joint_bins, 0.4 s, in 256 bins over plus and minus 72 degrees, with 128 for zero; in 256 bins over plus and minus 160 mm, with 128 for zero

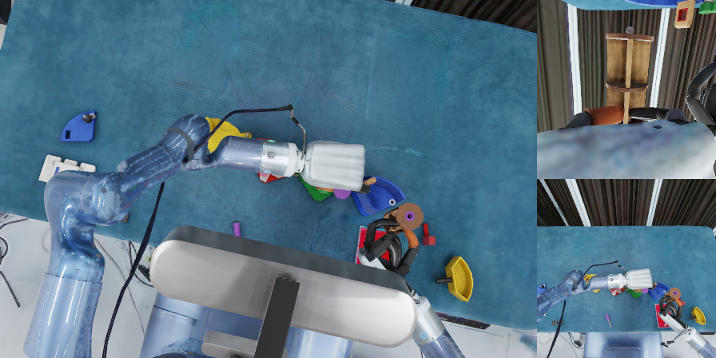R joints 34 -75 -17 -98 -105 93 239, 350 -216 254, 96 -28 -1, 28 96 -5, 3, tips 5 105 100, -7 112 129, -13 79 74, -29 85 66, -47 88 59. L joints -87 -90 3 -53 110 57 -34, 397 -106 198, -21 -26 -94, 10 -96 24, 32, tips -2 100 115, 15 130 135, 23 76 92, 36 81 76, 55 87 71. Camera 216 -5 1103, 18 4 -98, 23 -97 0

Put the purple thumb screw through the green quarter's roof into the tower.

131 120 127 128 129 122 124 0 128 128 128 128 128 128 128 128 128 128 128 128 128 128 128 127 130 131 129 124 121 106 0 128 128 128 128 128 128 128 128 128 128 128 128 128 128 128
